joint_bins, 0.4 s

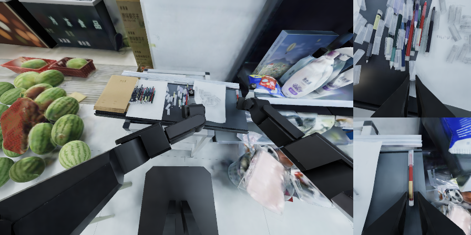R joints -19 38 32 -82 -46 -28 41, 611 -360 9, 63 -10 -77, -15 -99 0, 22. L joints 30 4 -66 76 22 68 -62, 549 -49 8, 52 3 -85, 7 -100 1, 11. Torso joints 27. Base. Camera 219 26 531, 48 0 -88, 1 -100 1

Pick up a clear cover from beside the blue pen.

128 129 128 125 128 127 130 62 128 128 128 129 128 130 125 17 128 128 128 128
